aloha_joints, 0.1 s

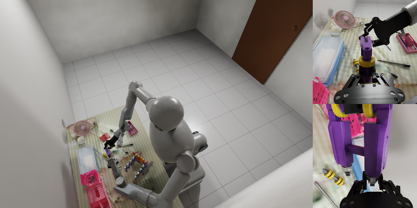R joints 60 74 -110 -109 17 10 -27, 456 -267 216, 85 29 -44, 52 -34 79, 22. L joints -59 21 91 -69 -55 -3 -31, 445 -143 245, 9 -93 -35, -100 -10 0, 15. Camera 327 463 1615, -26 -56 -79, -90 43 0
[-1.026, 0.364, 1.588, -1.210, -0.968, -0.047, -0.535, 0.21, 1.042, 1.294, -1.917, -1.899, 0.302, 0.175, -0.467, 0.31]

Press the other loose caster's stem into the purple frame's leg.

[-1.026, 0.364, 1.588, -1.210, -0.969, -0.047, -0.535, 0.00, 1.043, 1.291, -1.916, -1.899, 0.298, 0.152, -0.462, 0.51]
